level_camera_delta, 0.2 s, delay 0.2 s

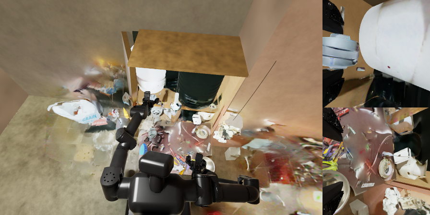R 289 1363 437, 19 67 72, 97 -1 -25, 82. L -75 1240 948, 19 51 84, 98 -10 -16, 71. Camera 1547, 0 83 56, 100 -1 0

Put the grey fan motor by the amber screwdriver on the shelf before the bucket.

R500500500500500500501 L504498502501500500511
